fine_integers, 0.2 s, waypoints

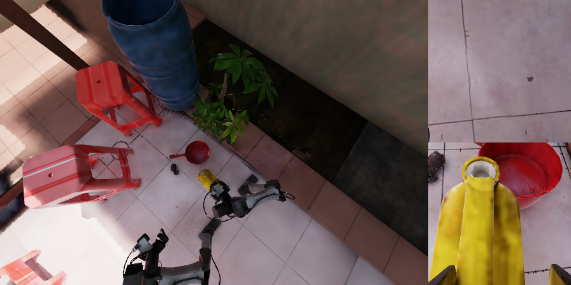R 227 -57 290, 75 -6 -65, -2 -100 8, 60. L 270 390 313, 47 0 -88, -1 -100 0, 98. Camera 283 -108 1137, 16 -16 -97, -72 -70 0
22667,-5678,29023,27881,266,12719,6024,26964,39016,31286,-30464,160,-7651,9819

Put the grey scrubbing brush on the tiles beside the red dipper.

25925,-8683,33245,28039,-2210,12686,6884,26969,39017,31305,-30458,164,-7660,9820
